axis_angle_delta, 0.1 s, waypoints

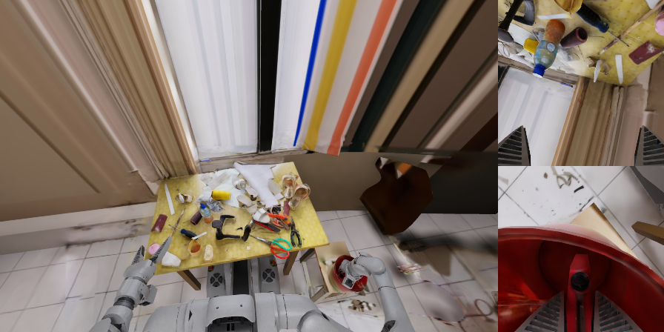R 214 -616 -152, 14 -12 -98, 64 77 0, 30. L 272 334 322, 92 1 -38, -13 95 -27, 119. Camera -77 -61 1121, 69 -3 -72, -6 -100 -3

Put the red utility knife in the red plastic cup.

right position: 0.2 0.0 -0.9; rotation: -0.58 -0.69 -0.43 0.2; gripper: 1.4
